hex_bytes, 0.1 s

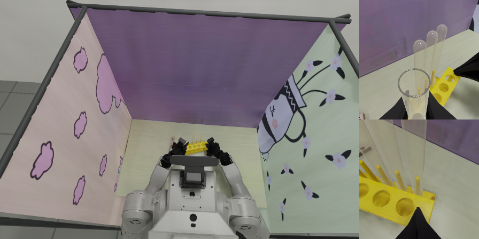R 205 1349 554, -44 57 70, 85 0 53, 0. L 56 1259 535, 59 35 72, 77 0 -63, 18. Camera 1453, 1 87 49, 100 -1 0

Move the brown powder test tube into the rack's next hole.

804804805800800800FFF8918047D0800800800E7C
